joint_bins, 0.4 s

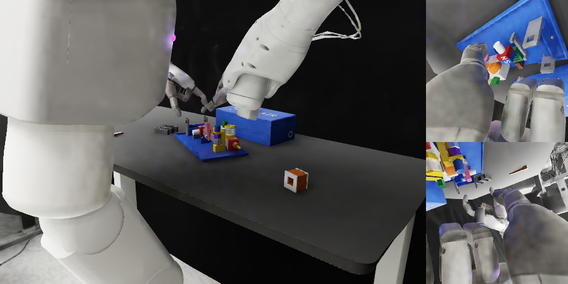R joints 95 -64 -50 118 -105 -43 -9, 308 -88 156, 10 65 -76, -92 -24 -32, 28, tips -42 -81 195, -39 -115 195, -19 -80 97, 0 -82 92, 20 -87 81. L joints 79 -53 -16 102 -102 3 -10, 391 90 97, -11 -26 -96, 94 -33 -2, 71, tips -53 61 200, -52 144 200, -17 78 100, 1 80 93, 21 82 84. Camera -416 -699 347, 73 62 -30, 65 -76 0

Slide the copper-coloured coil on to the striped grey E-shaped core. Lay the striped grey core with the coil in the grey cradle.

128 128 128 128 128 128 128 79 128 128 128 128 128 128 128 128 128 128 128 128 128 128 128 112 120 137 117 141 112 139 195 128 128 128 128 128 128 128 128 128 128 128 128 128 128 128
